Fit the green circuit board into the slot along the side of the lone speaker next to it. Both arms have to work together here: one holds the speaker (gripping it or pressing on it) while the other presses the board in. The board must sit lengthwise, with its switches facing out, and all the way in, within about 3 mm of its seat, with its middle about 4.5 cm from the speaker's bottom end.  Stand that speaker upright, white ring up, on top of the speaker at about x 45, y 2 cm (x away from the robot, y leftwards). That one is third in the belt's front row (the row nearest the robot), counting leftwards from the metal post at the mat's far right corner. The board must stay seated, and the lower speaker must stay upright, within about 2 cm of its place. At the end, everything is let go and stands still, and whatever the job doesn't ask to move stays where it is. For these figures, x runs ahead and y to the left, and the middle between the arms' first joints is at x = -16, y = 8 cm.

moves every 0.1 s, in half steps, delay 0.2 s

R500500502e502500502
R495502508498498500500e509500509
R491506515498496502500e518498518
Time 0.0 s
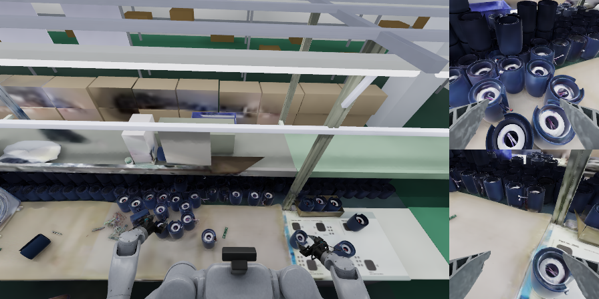C547 R618777342469559574593501538082e618708227 L417776368529558576593500464083e415732243

R486508525496494504500e527498529
R483512531494492503500e535496539
R476512538494490503500e540496550
R470516543492490503500e543494558
R461520549490488501500e546494571
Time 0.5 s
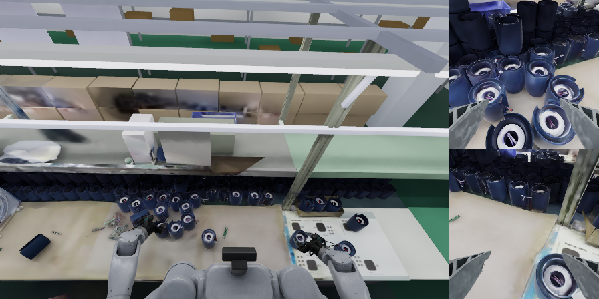C547 R614779348464561570590505542082e624707235 L417776368529558576593500464083e415732243

R455522552488484501500e547492583
R449524553486482501500e545492595
R442526557486482501500e541490604
R435528556484482499500e534488612
R429532554482480496500e527486621
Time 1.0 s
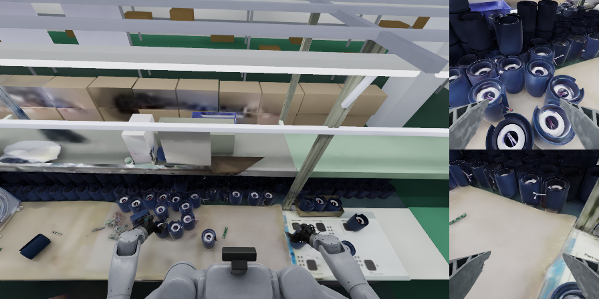C547 R603784361455568558585512551082e634705255 L417776368529558576593500464083e415732243

R421532551482478494500e516486628
R415536546483478492500e506486633
R410536542483476490500e491486636
R405542533481476488500e479486639
R406534533483474484500e465482637
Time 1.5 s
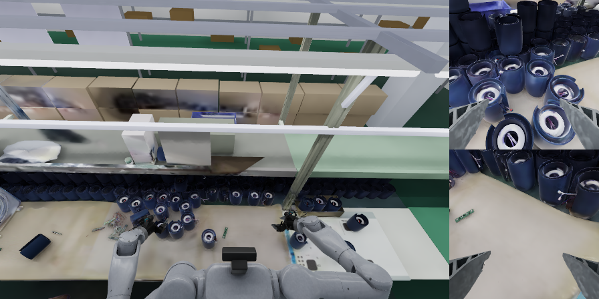C547 R584793373450578538576518562082e637702285 L417776368529558576593500464083e415732243

R403528531486474483500e451482634
R402534521484474480500e440484629
R400532515486474479500e426484622
R401532509488474479500e415484613
R403532501490474477500e408486602
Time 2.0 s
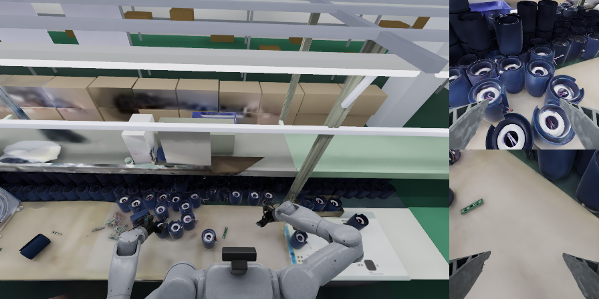C547 R562802379458589517566517573082e625698316 L417776368529558576593500464083e415732243

R406528497492474477500e401486591
R406526491494474477500e396488581
R413524488496476478500e393488568
R417520484498476478500e392490556
R423518483498476478500e393492544
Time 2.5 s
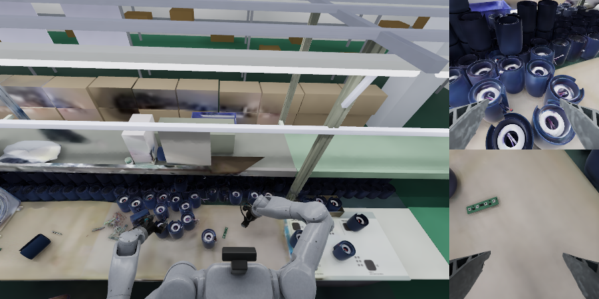C547 R539809378474596503553512584082e602695338 L417776368529558576593500464083e415732243

R425516481500478480500e396494535
R432514480502480482500e403496525
R440512476501482484500e410496518
R448510479501484486500e419498511
R454508482503484486500e429498505
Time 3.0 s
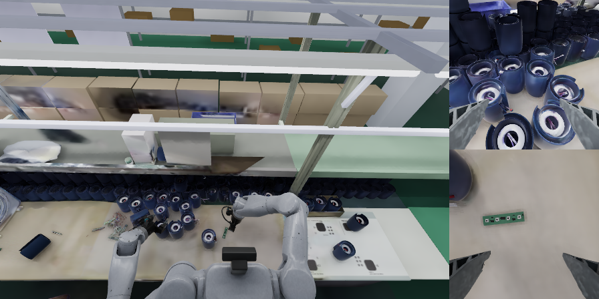C547 R521813372492600499539505592082e577694347 L417776368529558576593500464083e415732243

R461506484503486488500e440500502
R469506485503490492500e452500500
R479504490503494494500e466500499
R488502495500496496500e478500500
R494500501e490500499
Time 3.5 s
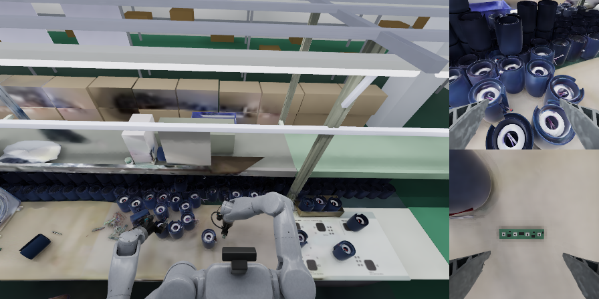C547 R513815368499600500531501595082e565693348 L417776368529558576593500464083e415732243

hold
hold
hold
hold
L527500492500500500460
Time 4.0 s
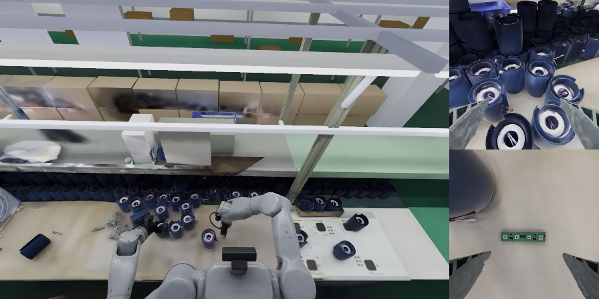C547 R513815368500600500531500595082e563693348 L417776368529558576593500464083e415732243

L552502485498500500460
L568506478496502500465
L570508476498502502484
L572510477498500502495
L546508484
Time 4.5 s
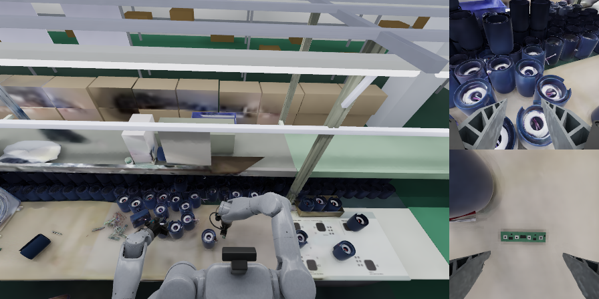C547 R513815368500600500530500595082e563693348 L428776364529559575593501464034e418734239

L545508486
L556514481498500502500
L574518477
L545510486
L546512484496502498500
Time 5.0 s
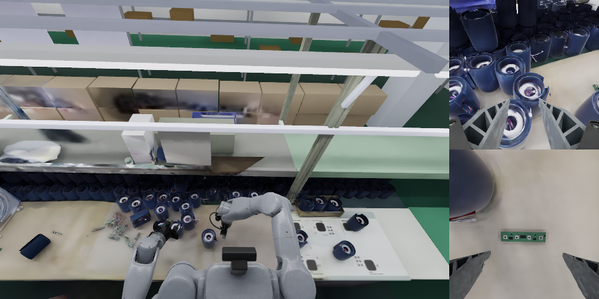C547 R513815368500600500530500595082e563693348 L443779360528561574593501464034e423735235

L554520481
L570522478496502500500
L545514486
L545514486
L554522483
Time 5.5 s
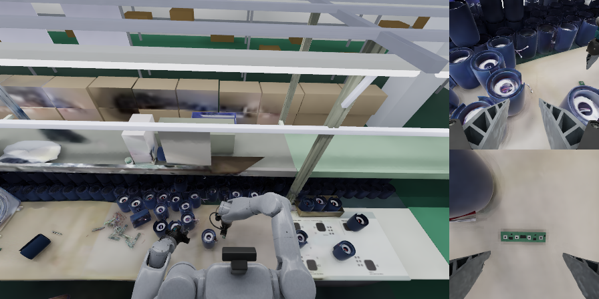C547 R513815368500600500530500595082e563693348 L455783356529563572593500463034e426736232

L566524480498500500500
L545516486
L537514489
L531516491
L533514491498502498500
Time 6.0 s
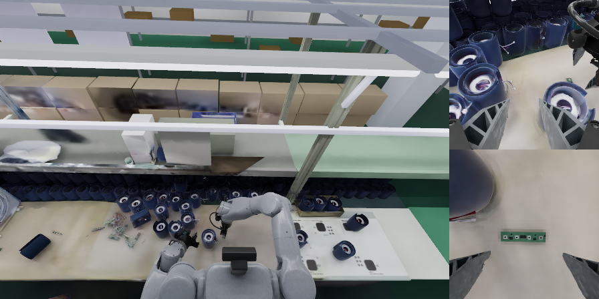C547 R513815368500600500530500595082e563693348 L466788353527564572593501464034e429738231

L527510494
L518508496
L516508496
L514504497
L512504497
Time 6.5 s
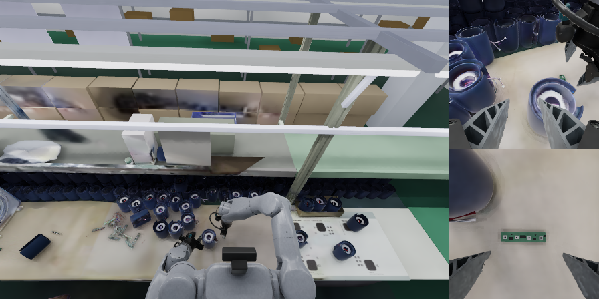C547 R513815368500600500530500595082e563693348 L472791351528564571593500463034e430739231

L510504499
L510504499
L510504499
L506502499
hold
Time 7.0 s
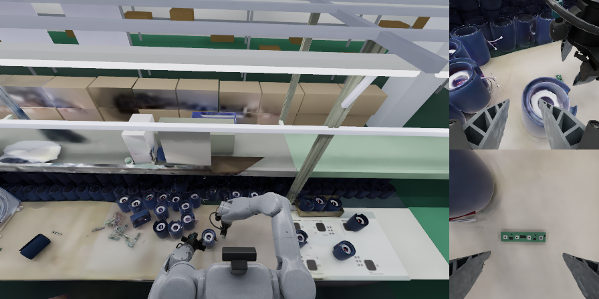C547 R513815368500600500530500595082e563693348 L475792350529564571593500463034e431740231

hold
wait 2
R500510496 L502510504
R499520494 L505520509
R499520494 L503518508
R502520496 L503514508
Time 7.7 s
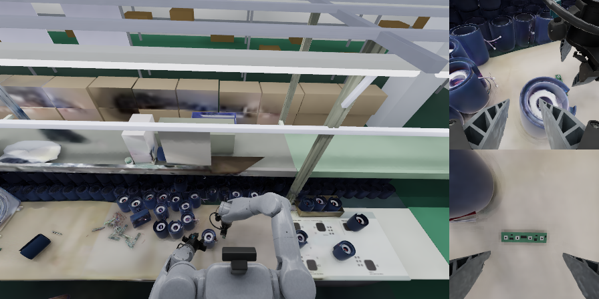C547 R512816368500600499530501595082e562694348 L476794351528564571593500463034e431741232

R502520500e482502498 L505514511
R504520500e480502498 L505514511
R502516500 L503512510
R502514500 L503512510
R502514498 L503512508
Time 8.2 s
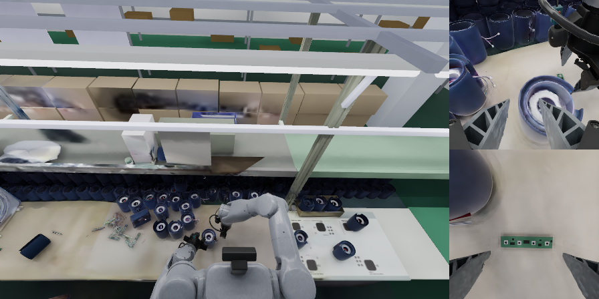C547 R512821367500600500530500595082e560697348 L477798353529564571593500463034e431744234

R502512498 L503508506
R502510500 L501506506
R502510500 L501506506
R504510500 L501508506
R502512500 L501508506
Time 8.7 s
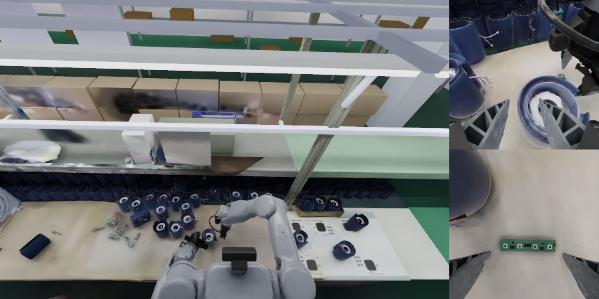C547 R512823367500600499530501595082e559699348 L477800354529564571593500463034e432746236

R504512502 L501508506
R502510500 L503506506
R502510500e490502499 L503506506
R502510500 L501508506
R504510500 L501508506
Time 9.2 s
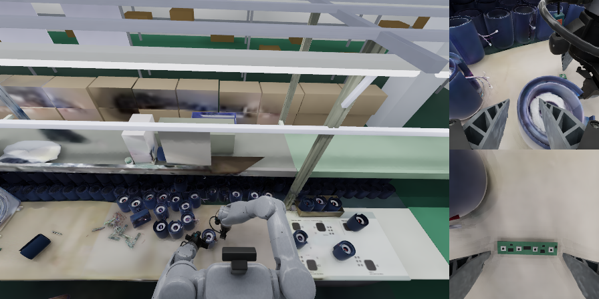C547 R512826367499600500530501595082e558700348 L478802356529564571593500463034e432747238

R502510500 L501506506
R502512500 L501506506
R502508500 L501506506
R502504500 L502502504
hold
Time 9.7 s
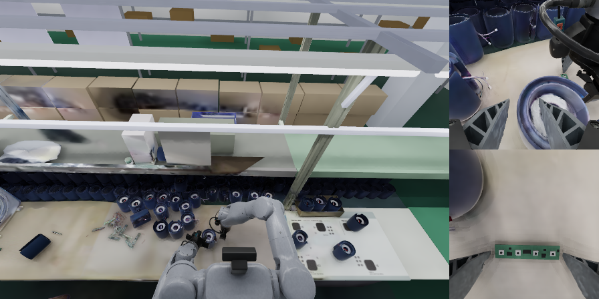C547 R512828367500600500530500595082e557702347 L478803357529564571593500463034e433749239

hold
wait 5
R502500500500500500460 L500500498498500502465
R500500500500500500460 L500500498498500502466
R500500500500500500460 L500498502502500500480
R500500500500500500460 L500498502502500500485
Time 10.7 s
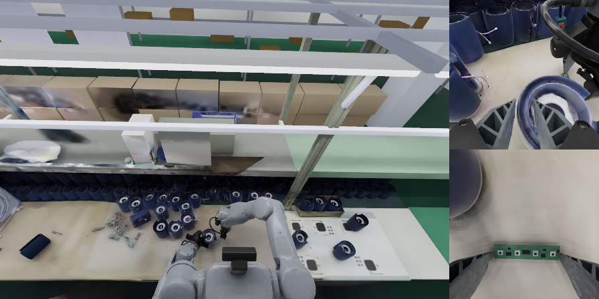C547 R512828367500600500530500595073e557702347 L478804357528565571593500463016e433749239

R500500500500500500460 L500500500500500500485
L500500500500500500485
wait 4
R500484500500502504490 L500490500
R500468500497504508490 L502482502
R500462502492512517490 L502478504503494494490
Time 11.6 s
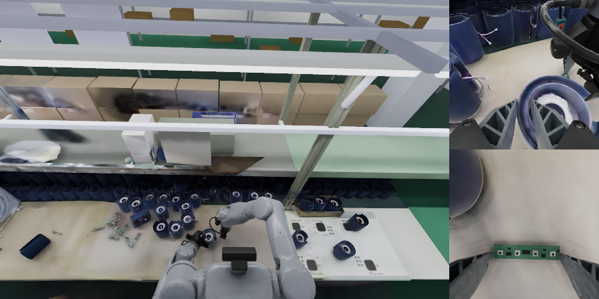C547 R512827366499600499530501595073e559701348 L478803357528565571593500463016e433749239

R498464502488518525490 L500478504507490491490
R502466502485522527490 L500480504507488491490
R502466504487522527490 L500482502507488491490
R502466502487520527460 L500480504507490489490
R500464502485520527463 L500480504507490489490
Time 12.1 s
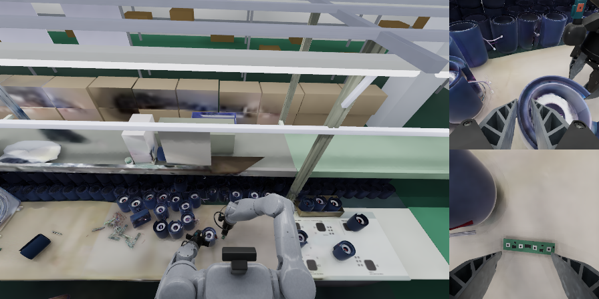C547 R512818366476597490543520588031e571697348 L479798358526559576596495471016e437749236

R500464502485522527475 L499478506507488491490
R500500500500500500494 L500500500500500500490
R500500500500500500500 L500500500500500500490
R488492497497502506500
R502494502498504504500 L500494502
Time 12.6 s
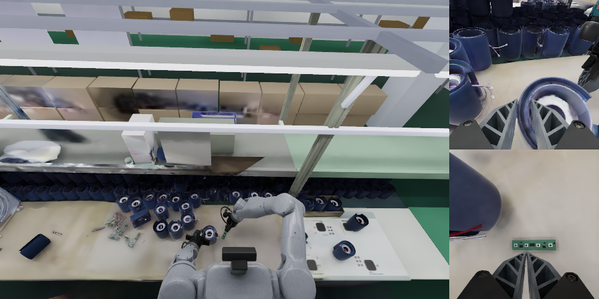C547 R511814366465593487546529584000e579696347 L478796358525556579596492475015e440749233

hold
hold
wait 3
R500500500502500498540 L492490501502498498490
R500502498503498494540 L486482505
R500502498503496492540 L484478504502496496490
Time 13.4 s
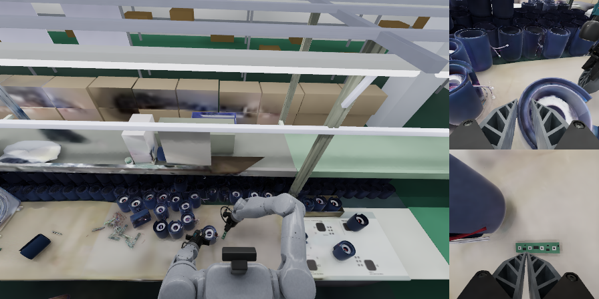C547 R511814366464592487547530583011e578696347 L478795359525555580597491476016e440749233

R498502500505496492540 L486478503
R498500500505498492539 L484480503502496496490
R498500498503498492523 L484478504502496496490
R498500498503496494508 L484478504502496496490
R498500500505496494500 L484476503502496496490
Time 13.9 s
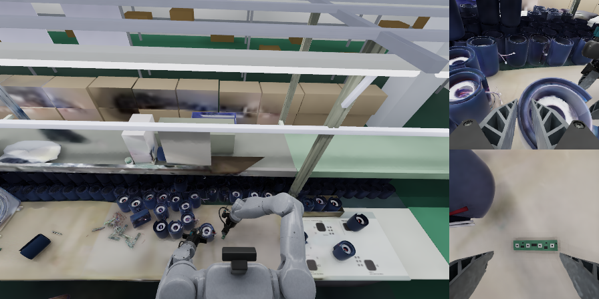C547 R512814366470595488548525584081e576695347 L474789360523553582597489480016e440748231

R500500500505496492500 L482478502502494496490
R498500498505496492500 L482478502502496496490
R498500500503498494500 L488486503502498496490
R498500498503498494500 L488484503502496496490
R500500500505496492500 L486480503503494494490
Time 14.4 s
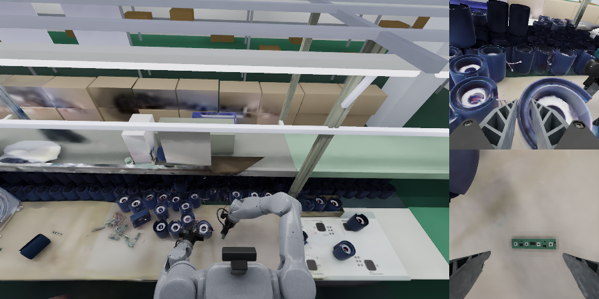C547 R512814365476596490547521586082e574694348 L469784361522550584598486483016e442747230

R498500500505496492500 L484478504505492494490
R498500500505496492500 L484480503505494494490
R498500500503498492500 L486480503503494494490
R498500498503498494500 L488482503502496496490
R498500502505496494500 L490486503502496496490
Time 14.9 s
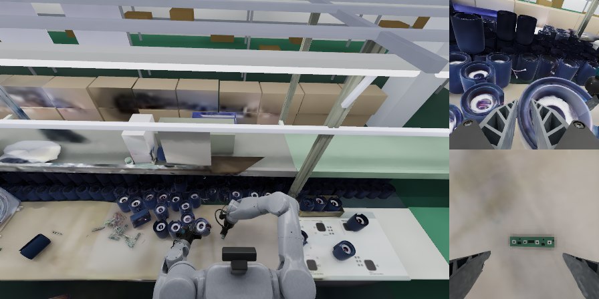C547 R512814365482598492546515587082e571693348 L465778362519546587598481488016e444747228

R500500502505496494500 L490488503505494494490
R498500500505498492500 L492486503505494494490
R500500498503498492500 L492488501503494494490
R498500498503496494500 L492490501503496494490
R498500500503496494500 L492492501502496496490
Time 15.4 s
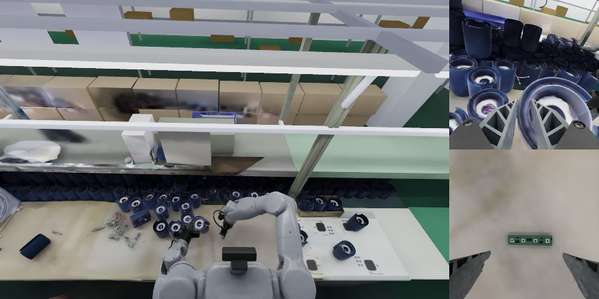C547 R512814365488599495545511589082e568692348 L463775363517542589597477492016e447747227

R500502502503498494500 L494492501502496496490
R500502504504498496500 L496492502502496496490
R500500504504498496500 L496492502502496496490
L496494502502496496490
R500504500503498494500 L494494501504496496490
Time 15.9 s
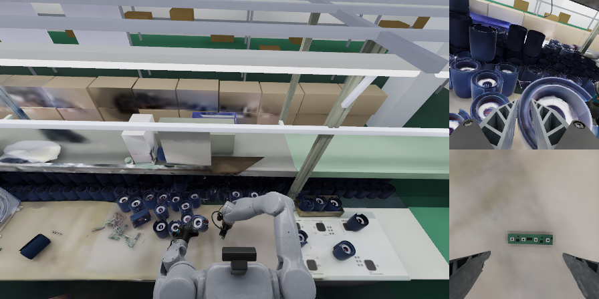C547 R512815365491600496544507590082e565692348 L461773363515540591596474496016e449747226

R500506500503498492500 L494492501504494496490
R500508500505498494500 L496494500503494494490
R500510500505498494500 L498494500503496494490
R502510498503496494500 L496494502503496494490
R502510498503496492500 L496492502505494494490
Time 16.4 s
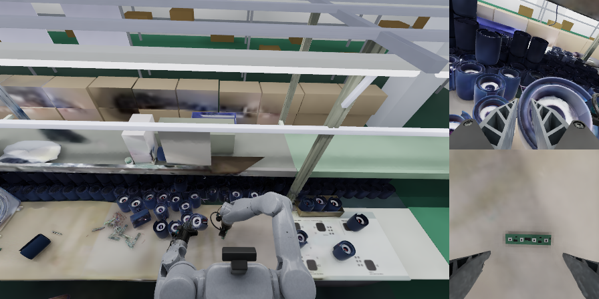C547 R512816365496600499543503590082e563692348 L460771363512537592596471499016e452747225

R502508502503498492500 L496492502504494496490
R500506500
R502504502
R504502502
hold
